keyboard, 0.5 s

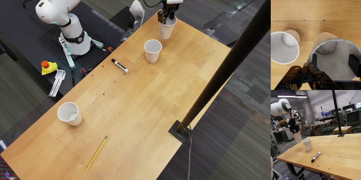R 147 706 727, 2 100 0, 67 -1 74, 57. Camera 893, -1 90 44, 100 2 0

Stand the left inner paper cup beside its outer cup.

> f43 j1
